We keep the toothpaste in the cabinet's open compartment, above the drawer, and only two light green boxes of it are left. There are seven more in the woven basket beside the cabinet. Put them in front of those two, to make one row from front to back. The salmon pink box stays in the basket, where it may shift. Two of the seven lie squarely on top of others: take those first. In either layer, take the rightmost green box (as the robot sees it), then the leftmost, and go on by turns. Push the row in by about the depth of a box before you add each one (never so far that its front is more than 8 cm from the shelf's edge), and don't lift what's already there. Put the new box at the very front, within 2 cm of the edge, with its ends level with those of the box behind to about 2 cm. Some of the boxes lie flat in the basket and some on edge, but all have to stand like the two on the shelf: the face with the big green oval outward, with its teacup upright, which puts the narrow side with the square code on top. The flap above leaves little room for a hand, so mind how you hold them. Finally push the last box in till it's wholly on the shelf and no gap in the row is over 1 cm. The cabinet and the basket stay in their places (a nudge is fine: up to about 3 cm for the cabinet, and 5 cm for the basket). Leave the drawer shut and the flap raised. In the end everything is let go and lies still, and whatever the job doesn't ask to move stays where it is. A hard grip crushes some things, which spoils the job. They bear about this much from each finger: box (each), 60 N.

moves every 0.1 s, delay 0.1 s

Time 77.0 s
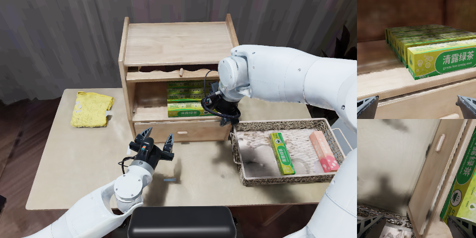C556 R535665367494599512455486588056e572563296 L487679364527520594596500472070e405666258

R573507489496469488500e533507488 L555505515500481500500
R572514494499469493500e543514487 L553506515499482500500
R570532495499468498500 L538506511499488501500
R569545496499468500500 L524504507500493501500
R569555495497470500500 L509502504500496501500
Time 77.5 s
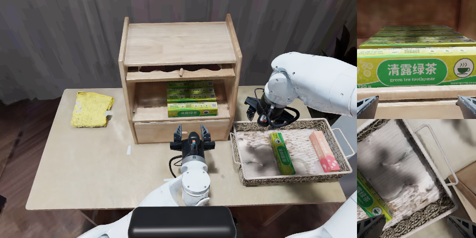C556 R572673364505599510410500544056e588569290 L511681371499521598600499501070e443681269

R567558496498471500500 L505500501
R558560496498475501500e534555498
R551562496498477501500e523552503 L501498500
R537561495498485501500e508541511 L501497500
R524557494498491501500 L500497500
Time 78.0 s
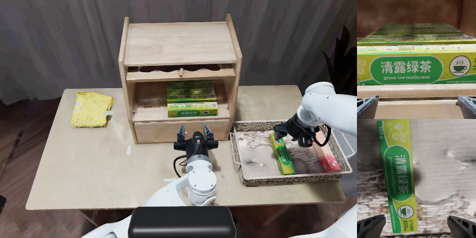C556 R600700365500599510400500499056e603591290 L513682372497521598600500503070e447681270

R511538495498496500500
R503522497
R499509501
R499503500
hold
